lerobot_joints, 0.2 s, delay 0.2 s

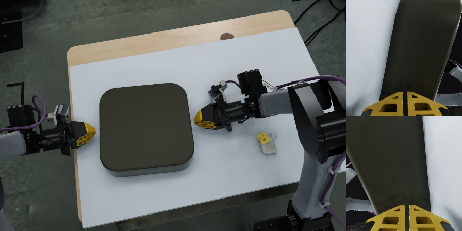R joints 3 117 52 -2 -70 36, 341 -138 36, 9 95 -31, -22 -28 -93, 0. L joints 2 120 58 -9 71 -29, 370 169 37, 15 -94 -31, 20 -28 94, 0. Camera -3 8 852, 41 -9 -91, -21 -98 0
{"right_j1.pos": 2.7, "right_j2.pos": 117.3, "right_j3.pos": 51.9, "right_j4.pos": -1.5, "right_j5.pos": -70.1, "right_j6.pos": 35.6, "right_grip.pos": 0, "left_j1.pos": 2.2, "left_j2.pos": 120.2, "left_j3.pos": 58.5, "left_j4.pos": -8.8, "left_j5.pos": 70.7, "left_j6.pos": -29.3, "left_grip.pos": 0}

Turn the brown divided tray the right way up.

{"right_j1.pos": 7.3, "right_j2.pos": 117.1, "right_j3.pos": 50.4, "right_j4.pos": 9.6, "right_j5.pos": -68.8, "right_j6.pos": 45.3, "right_grip.pos": 0, "left_j1.pos": -2.3, "left_j2.pos": 118.8, "left_j3.pos": 54.4, "left_j4.pos": 2.9, "left_j5.pos": 70.4, "left_j6.pos": -39.1, "left_grip.pos": 0}
